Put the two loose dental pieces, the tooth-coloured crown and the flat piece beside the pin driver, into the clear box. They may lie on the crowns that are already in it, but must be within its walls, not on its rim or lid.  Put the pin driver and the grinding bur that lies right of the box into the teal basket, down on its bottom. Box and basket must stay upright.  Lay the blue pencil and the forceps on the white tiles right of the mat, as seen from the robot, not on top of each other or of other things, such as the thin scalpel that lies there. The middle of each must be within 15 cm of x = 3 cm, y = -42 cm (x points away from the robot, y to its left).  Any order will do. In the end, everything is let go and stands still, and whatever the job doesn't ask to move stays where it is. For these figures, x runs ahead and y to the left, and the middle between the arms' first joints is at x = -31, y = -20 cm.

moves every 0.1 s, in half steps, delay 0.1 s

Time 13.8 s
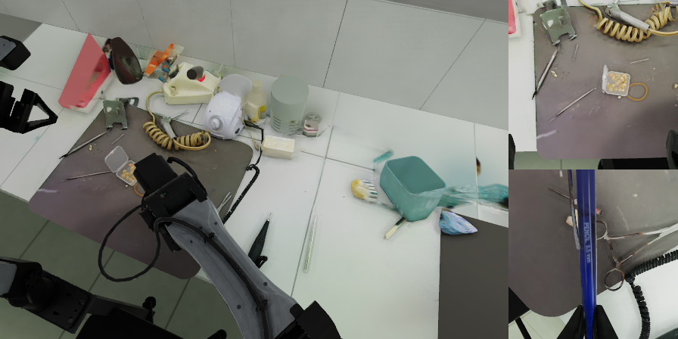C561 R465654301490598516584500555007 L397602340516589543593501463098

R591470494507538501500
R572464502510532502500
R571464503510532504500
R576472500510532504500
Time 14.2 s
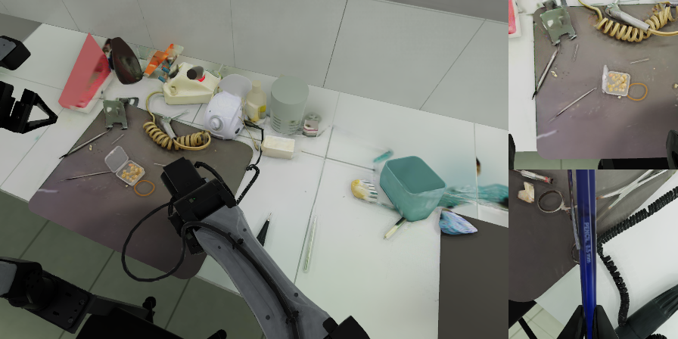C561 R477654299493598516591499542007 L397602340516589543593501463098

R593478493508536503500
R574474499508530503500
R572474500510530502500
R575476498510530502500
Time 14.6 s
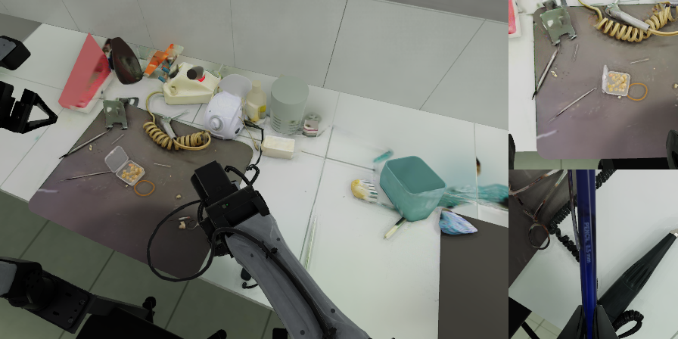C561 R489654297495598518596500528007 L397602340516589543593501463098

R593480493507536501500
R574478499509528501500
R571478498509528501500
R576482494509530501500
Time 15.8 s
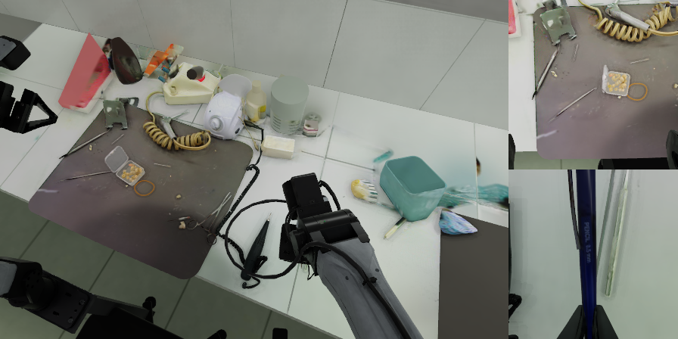C561 R524656292504598518599499485007 L397602340516589543593501463098

R584508488506532499500
R580520490506530499500
R575532492508528499500
R555526492506520498500
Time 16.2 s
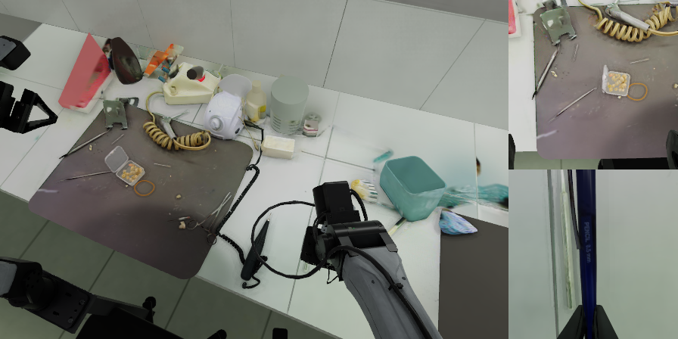C561 R536661291506598519596499470007 L397602340516589543593501463098

R537534491504514498500
R523546499506510498500
R518554497503508497500
R514558492499506498500
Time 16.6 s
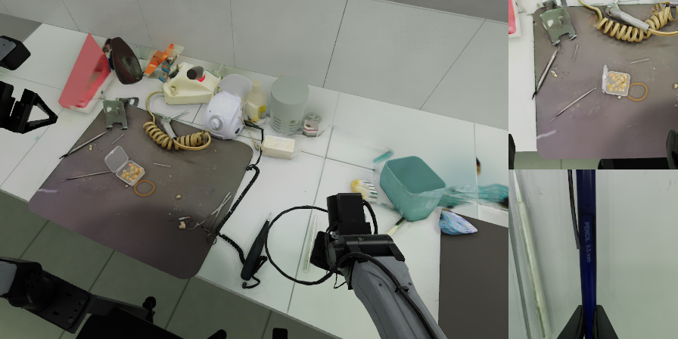C561 R540668290507597521594501465007 L397602340516589543593501463098

R514548492497506497500
R512536493497506497500
R512520497499506498500
R512510497501506497500
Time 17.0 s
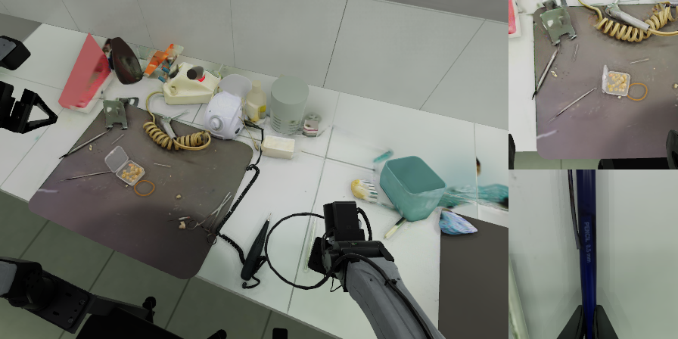C561 R541675290508598520594500465007 L397602340516589543593501463098

R513504499501506497515
R512504497501506497515
R512504497499506498509
R512504497
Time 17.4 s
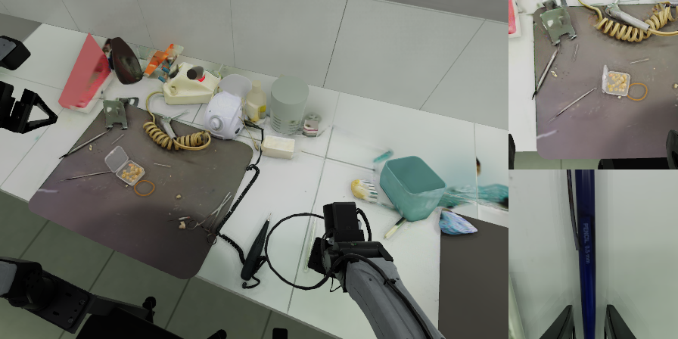C561 R541676290508598520594500465021 L397602340516589543593501463098

R512504497
R510504498
R510480498
R510458498
R502418504
R492380523511504500500
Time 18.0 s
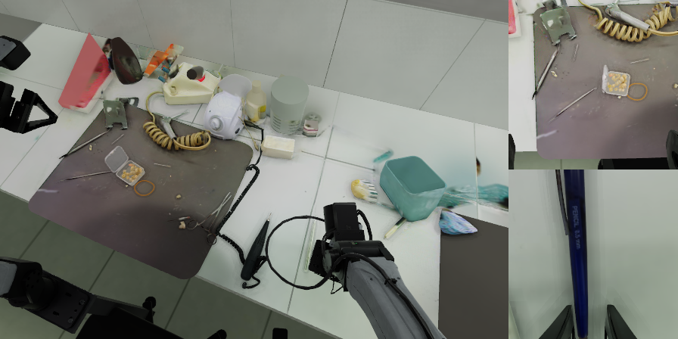C561 R541675286508599513593497464022 L397602340516589543593501463098

R466374549520504502516
R442394553521504504516
R424422541515502505507
R445446528510504504500
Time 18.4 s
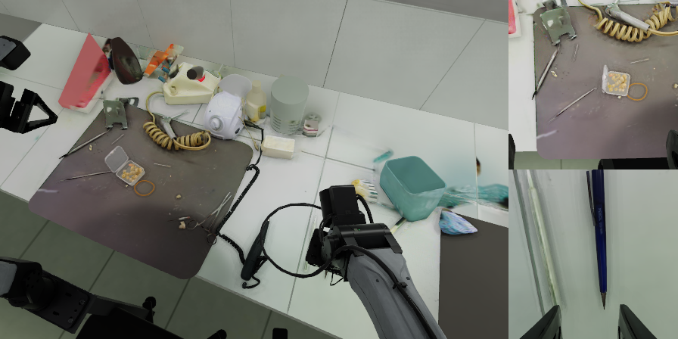C561 R536661289507599515593499463037 L397602340516589543593501463098

R443456529509506507500
R432464529507506506500
R413466530506504508500
R435472526506504508500
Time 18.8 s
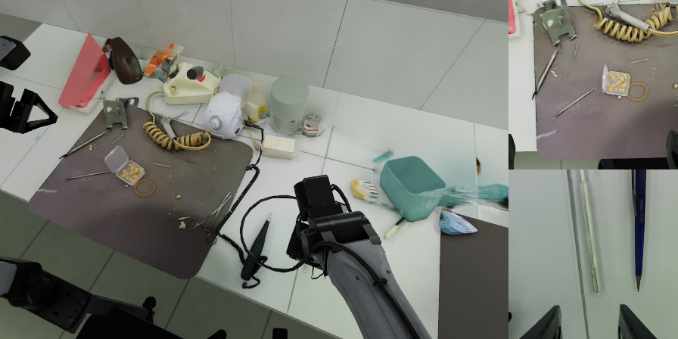C561 R526656291505599516593501463037 L397602340516589543593501463098

R435474526506506508500
R424476526504506509500
R404476530505504511500
R429478522504504509500
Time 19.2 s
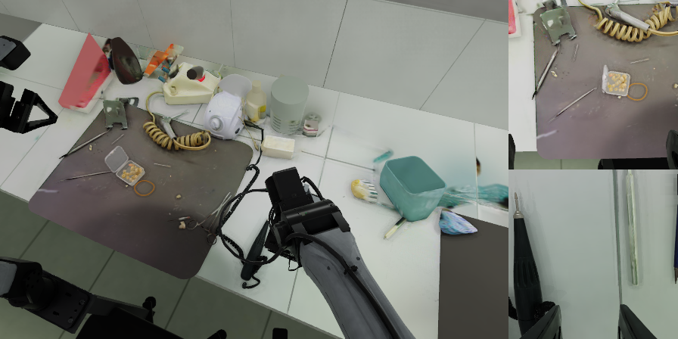C561 R516655294504599516593503462037 L397602340516589543593501463098

R429478522505504511500
R421478525503504512500
R402478526503502512500
R425480519502504510500
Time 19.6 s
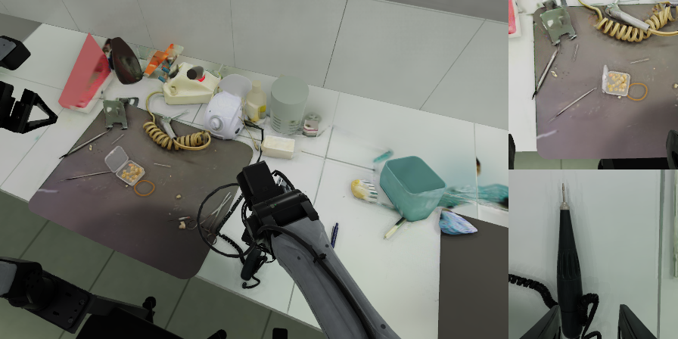C561 R505654296501599515592505462037 L397602340516589543593501463098

R425482519503504512500
R420480521503504512500
R401482523503502512500
R424484515502502510500
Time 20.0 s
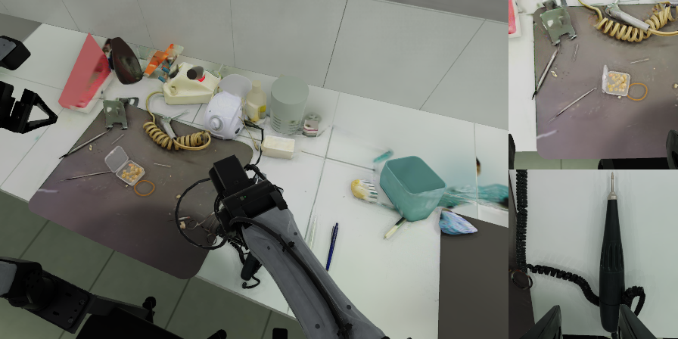C561 R494654299498599515592507461037 L397602340516589543593501463098

R426488514500504511500
R421490518500504511500
R402494520498502512500
R424494511498502510500
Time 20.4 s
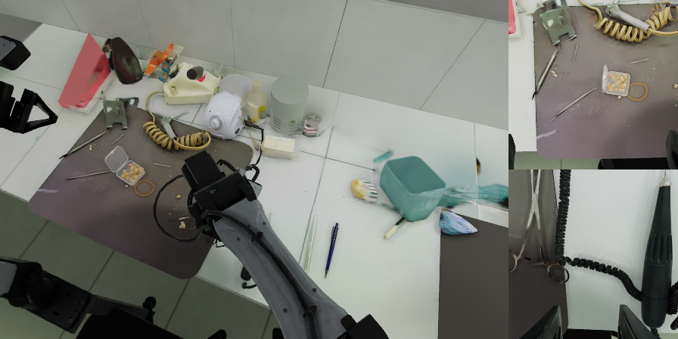C561 R482655301496599514591510461037 L397602340516589543593501463098

R434512508496502506500
R441522510493504505500
R439530509493502503500
R451518503494500502500
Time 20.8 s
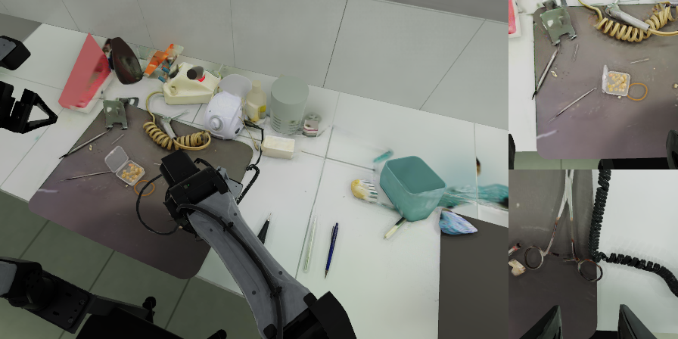C561 R473659303495599510591509459037 L397602340516589543593501463098

R468514501496500502500
R477510503499500503500
R484514503496500502500
R485514500
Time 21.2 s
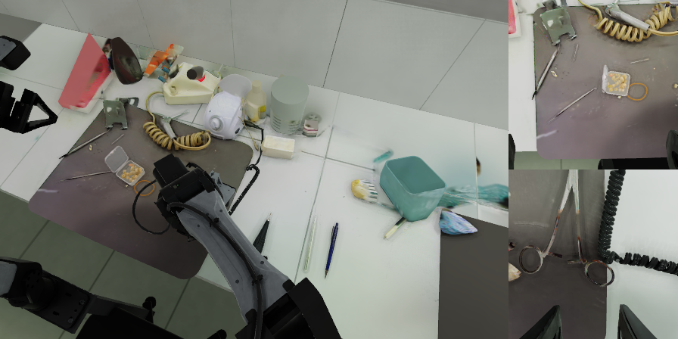C561 R471664302497600506591505459037 L397602340516589543593501463098

R484512503496500502500
R484506503
R484504503
R484498503
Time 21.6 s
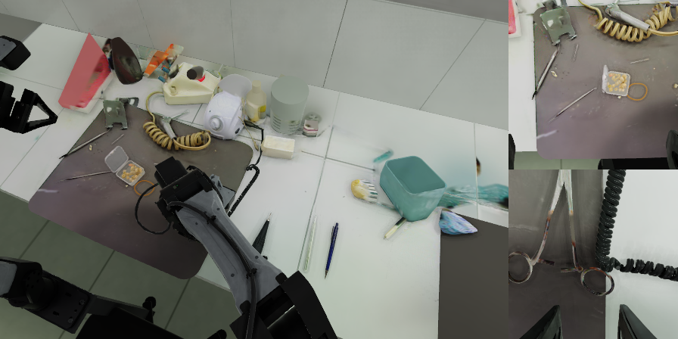C561 R471668302499600503591502459037 L397602340516589543593501463098

R486494502
R491494504501500502500
R497494508503500501500
R498494510
R497494508
R496494506
R496494506
R496494506
R496494506
R496494506
R496494506
R496494506
R496494506
R497496503
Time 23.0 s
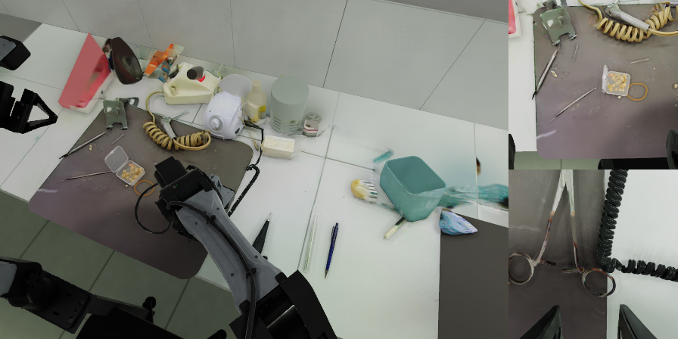C561 R470668303498600503591503459037 L397602340516589543593501463098

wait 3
R503506501499500498500
R506510499
R508514499498500496500
R510516498496498495500
R512520497496498495500
R512520497496498495500
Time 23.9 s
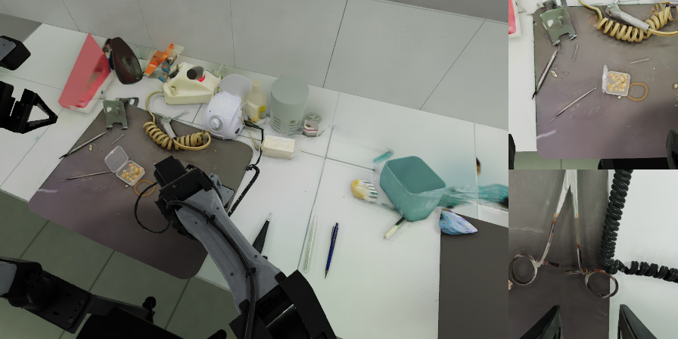C561 R470668303498600503591503459037 L397602340516589543593501463098

R512518497496498495500
R514522496496500495500
R512522497496500495500
R513524495496500495500
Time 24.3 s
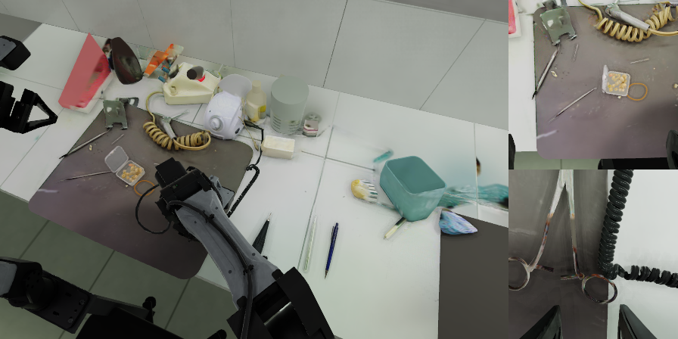C561 R470670303499600502592501460037 L397602340516589543593501463098

R513526495495500493500
R513524495496500495500
R513528495495500493500
R513526495493500494500
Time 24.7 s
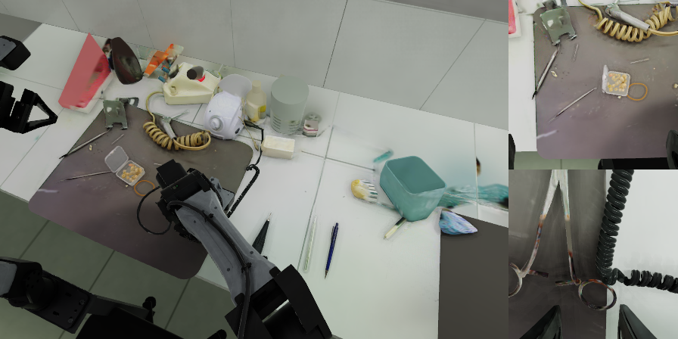C561 R471672302500600501592500460037 L397602340516589543593501463098

R513526495495500493500
R513524495496500495500
R511520495496500495500
R513520495496500495500
